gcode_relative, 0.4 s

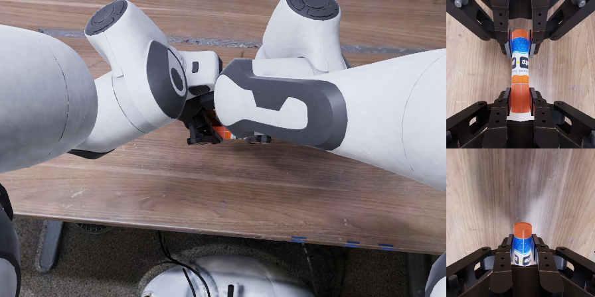R 591 -32 91, -2 17 -99, -100 -9 0, 23. L 585 42 89, 3 -42 -91, -100 -8 0, 23. Camera 175 -17 814, 46 5 -89, 10 -99 0

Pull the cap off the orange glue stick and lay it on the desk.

T1 G91 G1 X-0.9 Y0.3 Z0.4 A0.0 B0.0 C0.0 S0.0
T2 G91 G1 X-2.8 Y24.9 Z-0.1 A0.0 B0.0 C0.0 S0.1
